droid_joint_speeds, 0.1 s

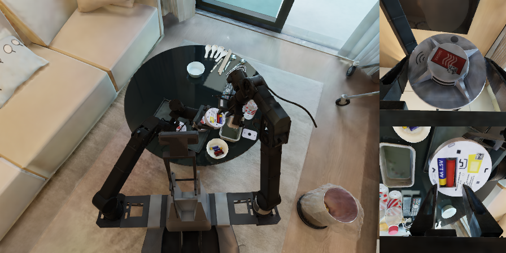R joints 20 111 -119 76 14 -153, 340 -166 326, 8 34 -94, 9 93 35, 34. L joints -37 149 -92 -85 -73 157, 341 -132 274, -39 -90 18, 91 -41 -10, 95. Camera -144 -14 1129, 47 -1 -88, -2 -100 0

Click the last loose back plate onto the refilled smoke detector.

[-0.48, -0.13, 0.58, -0.40, 0.08, 0.72, 0.34, 0.00, 0.00, 0.00, 0.00, 0.00, 0.00, 0.46]
